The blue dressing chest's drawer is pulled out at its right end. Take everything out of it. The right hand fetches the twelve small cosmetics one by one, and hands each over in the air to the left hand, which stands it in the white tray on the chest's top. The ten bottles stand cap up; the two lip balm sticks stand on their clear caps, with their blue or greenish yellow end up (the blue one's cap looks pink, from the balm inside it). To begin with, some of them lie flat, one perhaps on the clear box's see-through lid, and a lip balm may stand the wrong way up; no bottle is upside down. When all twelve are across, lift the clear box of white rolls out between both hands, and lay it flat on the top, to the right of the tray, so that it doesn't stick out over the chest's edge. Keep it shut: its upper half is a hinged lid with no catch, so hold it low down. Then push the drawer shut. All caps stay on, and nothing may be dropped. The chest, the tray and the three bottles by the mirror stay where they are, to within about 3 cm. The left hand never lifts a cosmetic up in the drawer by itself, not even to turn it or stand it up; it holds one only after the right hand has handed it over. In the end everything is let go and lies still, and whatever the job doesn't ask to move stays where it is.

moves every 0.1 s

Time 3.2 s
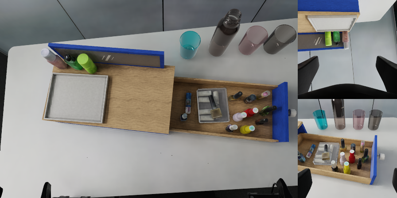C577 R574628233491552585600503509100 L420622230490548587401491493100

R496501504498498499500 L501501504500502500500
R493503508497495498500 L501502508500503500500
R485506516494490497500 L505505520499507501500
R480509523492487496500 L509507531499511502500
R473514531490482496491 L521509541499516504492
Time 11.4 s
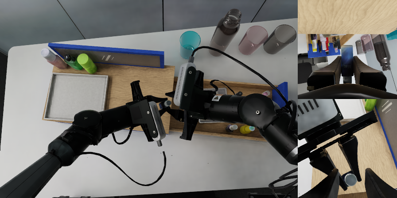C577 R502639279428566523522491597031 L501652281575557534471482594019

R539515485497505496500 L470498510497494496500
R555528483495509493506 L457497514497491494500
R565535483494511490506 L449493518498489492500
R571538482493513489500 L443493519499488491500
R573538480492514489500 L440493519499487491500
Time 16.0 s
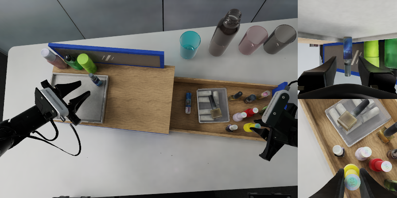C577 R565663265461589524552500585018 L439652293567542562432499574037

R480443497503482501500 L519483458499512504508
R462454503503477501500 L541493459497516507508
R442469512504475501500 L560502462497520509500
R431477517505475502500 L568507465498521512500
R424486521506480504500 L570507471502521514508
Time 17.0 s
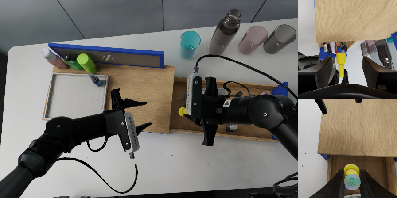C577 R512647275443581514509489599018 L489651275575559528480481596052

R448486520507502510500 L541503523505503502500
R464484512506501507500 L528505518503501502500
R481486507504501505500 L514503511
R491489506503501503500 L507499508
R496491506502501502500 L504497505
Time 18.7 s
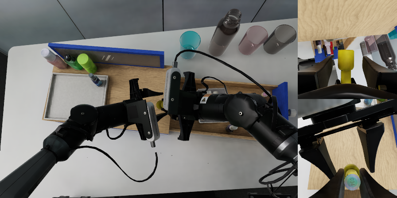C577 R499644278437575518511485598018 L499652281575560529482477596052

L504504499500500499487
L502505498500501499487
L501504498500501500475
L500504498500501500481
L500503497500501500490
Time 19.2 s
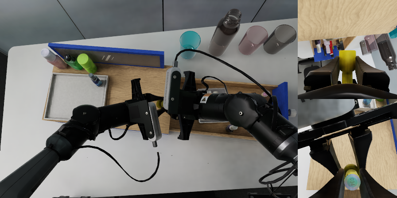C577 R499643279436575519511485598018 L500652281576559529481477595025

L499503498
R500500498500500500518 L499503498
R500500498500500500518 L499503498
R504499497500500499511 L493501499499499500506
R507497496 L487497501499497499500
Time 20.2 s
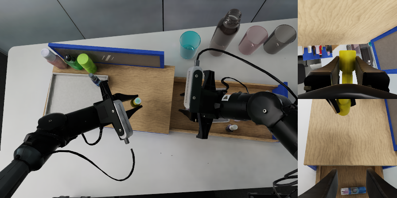C577 R514646280440577521513484598034 L478650283572556541462482591025

R558528514495499490500 L427485507498483492500
R559531515493499489500 L428488507499483491500
R560535515491498488500 L428490508499483491500
R561535511491498489500 L431494512499483490500
R561534508490498490500 L433496516500483489500
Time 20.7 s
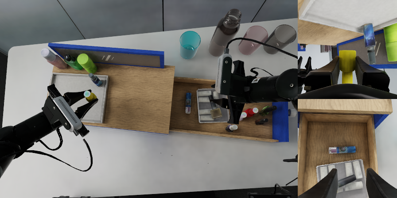C577 R538657288451586515513491599034 L446647287564548559436491577025

R560530506491497492500 L450503525500486490500
R557526504491497494500 L465508534500489492500
R549521502493497496500 L487513538500493494500
R541517501494498497500 L501517537500495496500
R527514498495497498500 L508516527500498498500
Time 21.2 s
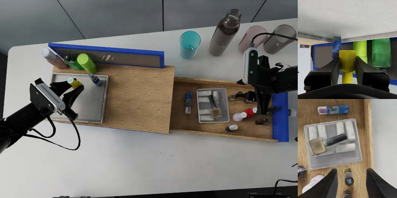C577 R558665293457590508513498599034 L435654299560544567426500567025

R517512497496497499500 L508513518
R509509496497497499500 L504506510
R505507495498498500500 L502500506
R503505495 L500497504
R502505495 L500496504
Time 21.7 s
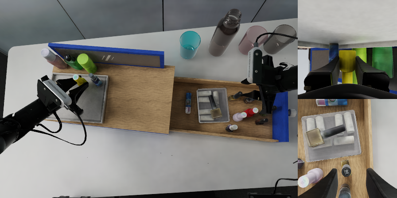C577 R561666293457590507512498599034 L437657301560544567426501567025

R501505495 L500497503
R501505495 L500497503
R501505495 L500497503
R501504496 L500498502
R500503496
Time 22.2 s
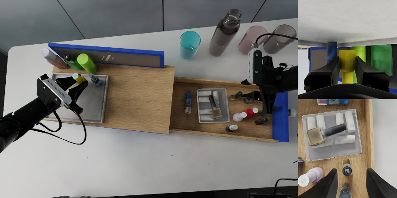C577 R561667293457590506512499599034 L437656302560544567426500567025

R500502497
R500501497
hold
hold
hold
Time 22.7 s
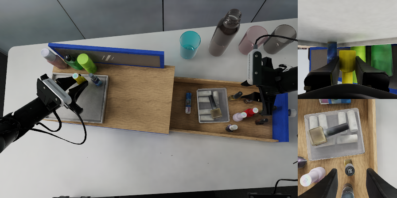C577 R561668292457590505511500599035 L437656302560544567426500567025

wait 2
R498508500499507500500 L500504500500499499500
R496516500499514500500 L501509500
R494522503500514499500 L501513500499500498500
R494523507501511500500 L502515498
R494516508501506500500 L502511497
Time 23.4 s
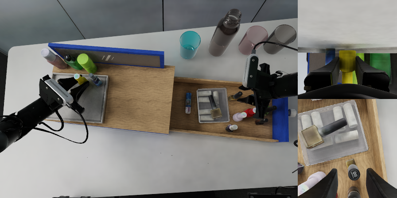C577 R560675291459591508523502597035 L436660303560544567425501566025

R495511506501504500500 L502506498
R496505505 L502503498
R497502504 L502502498
R497501504 L502501497
R497501504 L502501497
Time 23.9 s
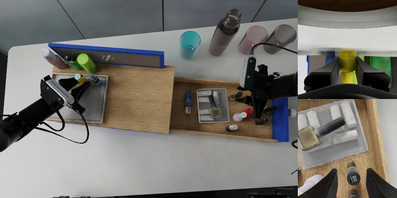C577 R560677291459591508524502597035 L437661303560543567425501566025

R497500504501501501475 L502501497500500499518
R497500504501501501475 L502501497500500499518
R498500503501501500487 L502501497500500499510
R499499502501500500494 L502501498
R500497501500500500494 L497497495
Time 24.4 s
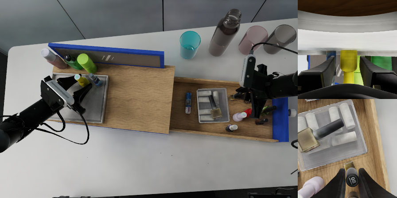C577 R559677292459591509525502597016 L437661303560543568425501566041

R501494500500500500495 L492493491
R501484499500500500504 L482482480
R501474498 L473472469501500501500
R498463492502498500500 L483471460502500504500
R496456487503497500500 L497475456502501506500
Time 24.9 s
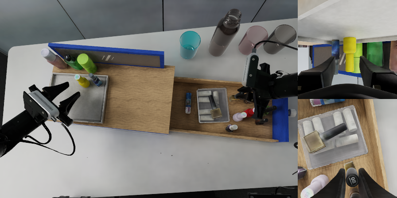C577 R559670291458590510524501597016 L431653292559542569424499565041

R485457485503495501500 L524484454502501510500
R476461483503494501500 L541491454503501513500
R463467487503492502500 L549500455503502515500
R455469490504490502500 L547505458503502516500
R449472494505490504500 L544504464503503515500
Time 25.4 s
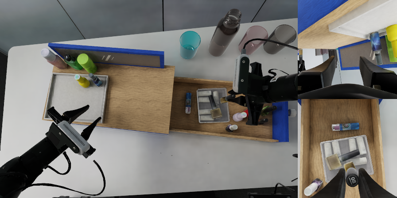C577 R546657285455589509513496599016 L451650273555550567430484570041

R446471498507491505500 L543502470503504513500
R444472502507492506500 L547495480503507510500
R443473504508493507500 L552490488503509507500
R442475506508495509500 L560484499502510504500
R441478507507496510500 L567478508502510502500
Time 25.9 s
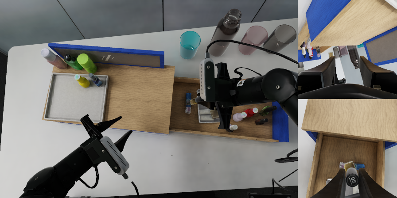C577 R522649283446584509500490599016 L475647266559554560444474579041

R443481509506495510500 L564487526501508501500
R446483510505495510500 L557496540501506501500
R456484510505495509500 L543509547500503501500
R464484509504496507500 L534516547
R476485506504497505500 L524515534500501501500
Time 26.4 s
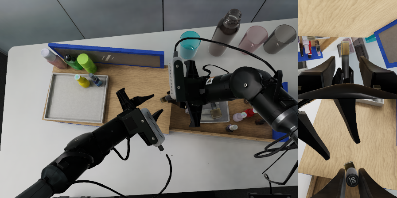C577 R502645284437577507494486599016 L495650282563556555451474583041

R484486504503499503500 L517510523
R492489503503500502500 L509502513
R496491504 L505498507
R499493505 L504495505
R499493505 L503495504
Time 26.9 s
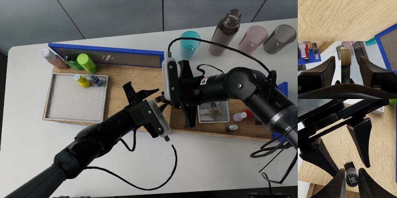C577 R500644283436576507493485599015 L497653286562556554451474583041

R499493505 L503495503
R499493505 L502495503
R500493504 L502496502
R500495503 L501497502
R500497502
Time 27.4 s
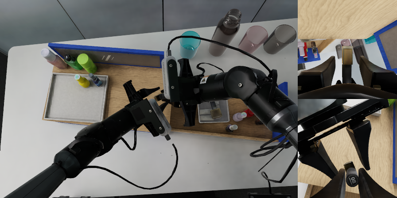C577 R499643284435576508493483598015 L498652287563555555451473583041

R500498501
hold
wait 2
L501503501499501499500
L503505502499502499500
L503505502499502499487
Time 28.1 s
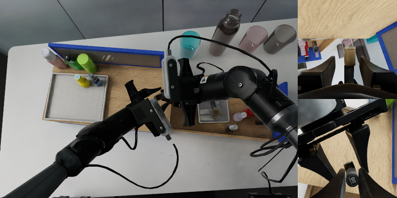C577 R499643284435576508493483598015 L499653287564555553452474584039

L502504502499502500487
L500502502500501500475
L499502502500500500481
L499501501500500500491
L499502500500500500495
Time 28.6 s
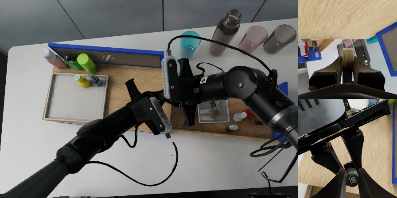C577 R499643284435576508493483598015 L499653288565555553453474584016

R500499500500500500518 L499502500500500500495
R501499500500500500518 L499502500500500500495
R504498499500500500511 L497500501500499500505
R506498498 L495497501
R516502498498503499500 L488492503501496499500
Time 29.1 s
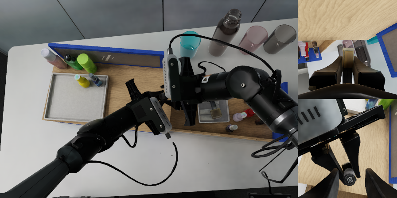C577 R500641285434575510494481598032 L499653288564555553453474584016

R526506497496506498500 L482487504501494499500
R539515494493511497500 L466476507503489499500
R547521493492514496500 L453468510504485498500
R553524491492516495500 L439463508504480498500
R557524489492518494500 L430462505505477497500
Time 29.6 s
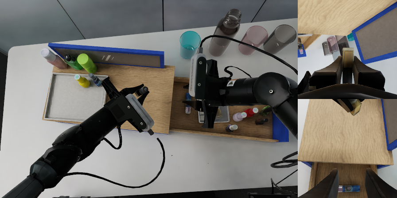C577 R516644284439577517512488599032 L483642290556550566439471573016

R557525484491519494500 L425464499504475497500
R556525480491519494500 L423468494504474496500
R551528474491520495500 L422474487503473496500
R548530470491520495500 L422479482503473495500
R544532466491520495500 L424487476501472494500
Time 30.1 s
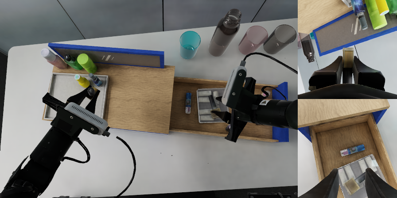C577 R537652277450583525539496592032 L451629285530542585415472544016

R541534464491519495500 L425493472500472493500
R538535465492519496500 L432503474499472491500
R536535467492519496500 L439510477498473489500
R531533476493516496500 L456517496497479488500
R526530484493513496500 L469520513497484489500
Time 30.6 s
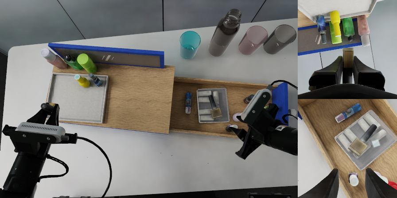C577 R552663266461587530562501578032 L426631278503542591402485510016

R518525491495508497500 L484521533499492490500
R510521494496504498500 L493525545499497492500
R505517494496501499500 L501528550501501492500
R502513493496500499500 L505530551502503493500
R501510492496499499500 L507530544503504495500
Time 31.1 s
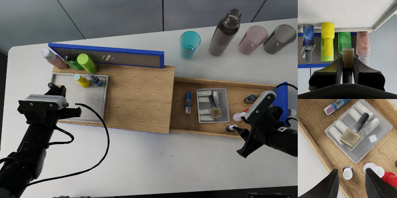C577 R555667267465588532567500574032 L424647295505546589400498507016

R501510492496499499500 L508531537502504496500
R500510491496499499500 L506523526502503498500
R500510491496498499500 L504515518502502499500
R500508493497498499500 L502505510503501500500
R501505495 L500499506
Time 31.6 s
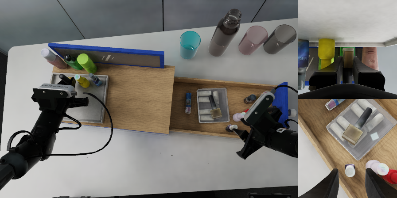C577 R555669265465589529567502574032 L426656303509545589401501510016

R500502497 L499496503
L499496502
L499497502
L499497502
L499497502
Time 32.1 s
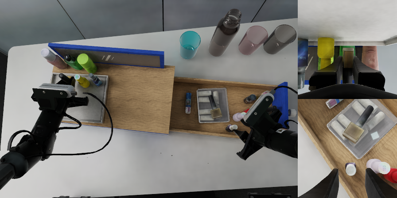C577 R556669265466589529567502574032 L425656303509544589401500510016

L499498501
hold
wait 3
R498508502 L500504502500500499500
R495517505499501500500 L499508504501500498500
R495523506 L498512504
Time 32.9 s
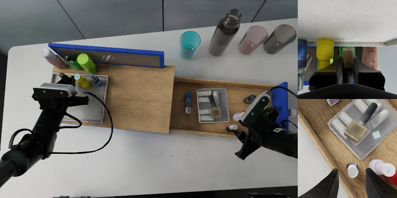C577 R555673265465590527566503575032 L425657304510543590401501510016

R495524507500502499500 L498513503
R497518506 L499510502
R499511504500502498500 L500507501
R500505503 L500504500
R501502502 L500502500
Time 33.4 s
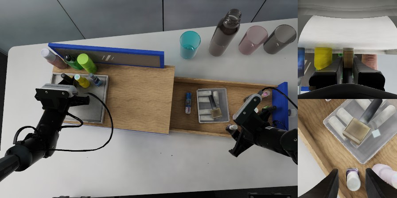C577 R553678266467590527566502575032 L425660305510542590401502510016

R501501502
hold
R501500502500502500477 L500501500500500500517
R501500502500502500477 L500501500500500500517
R501499501501501500489 L500501499500500500510
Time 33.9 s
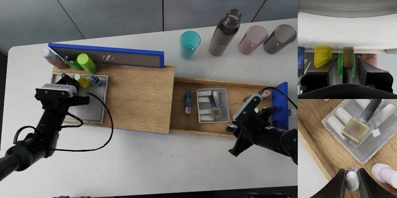C577 R553679266467591527567502574016 L425660305510542590401502510032

R501499501501501500494
R501496501501500501494 L499498494
R501493500501500501494 L498495489
R497481500502498503504 L498488473
R496469500503497504500 L499482458499502500500
R490454497505491504500 L515484444498509501500
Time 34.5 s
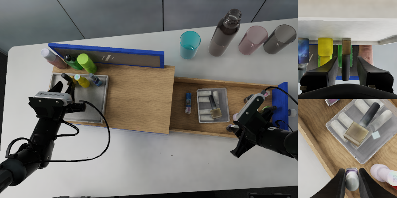C577 R553673266465589528565502576016 L424654297510540591401501510032

R486443494506486503500 L531488436498516503500
R476442495507479502500 L549493438498524505506
R467445497507474501500 L559497442499529506506
R456455506508473501500 L565498450499534508500
R449462514508473501500 L567498455500536509500
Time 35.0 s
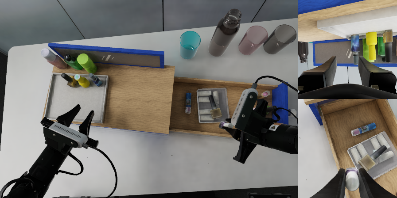C577 R540653266454585524540496592016 L445649276539541583411494545037

R443472519509475501500 L567498465500537511508
R440480521509475501500 L567498472501537512508
R438486519509475501500 L565496484503537513500
R437489520511475502500 L565495491504536513500
R439490520511477503500 L564500504504532513500
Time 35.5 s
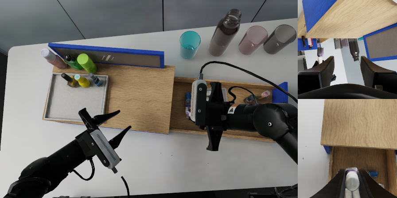C577 R515648272446583515505486599016 L474646270570546555448479583045

R441491521512478503500 L563504514505529513500
R451488519510481503500 L553512524504520510500
R461486517509484502500 L545517529502512508500
R473485511506490502500 L531519522500505505500
R481486503503494502500 L521517514500502504500
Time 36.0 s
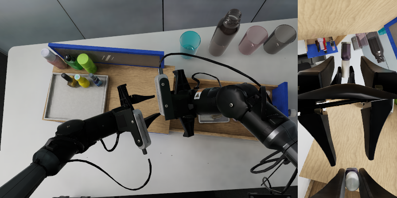C577 R498646279441580512485475596016 L494650280576552539472472592045

R490490499501496501500 L510511506
R495493499 L504506503
R498494500 L501503502
R498494500 L500502501
R498494500 L500502500
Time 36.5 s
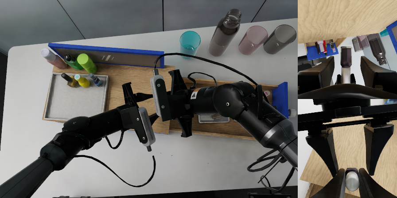C577 R497645278441580510482475595016 L496652281576552539473472592045

R498494500 L500502500
R499495500
R499497500
R500498500
hold
